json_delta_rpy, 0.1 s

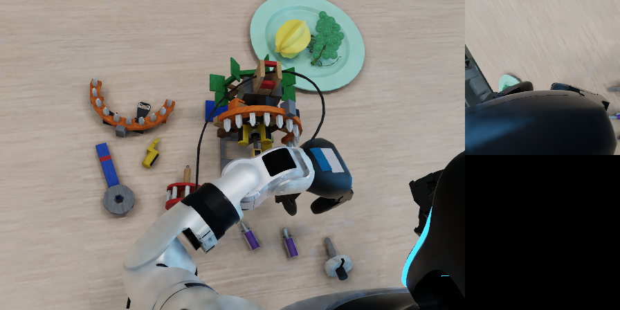R 198 -195 183, 57 -23 -79, -68 41 -61, 22, tips -33 71 132, -34 98 125, -59 42 53. L 209 -35 96, -35 4 -94, 8 -99 -7, 24, tips 25 67 118, 25 100 120, 54 44 49. Camera 6 210 728, 41 -20 -89, -6 -98 19

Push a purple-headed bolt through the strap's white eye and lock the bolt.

{"right": {"grip": 0.29}, "left": {"position": {"x": -1.7, "y": 1.0, "z": -6.7}, "rotation": {"roll": -0.9, "pitch": 1.2, "yaw": 1.2}, "grip": 0.24}}
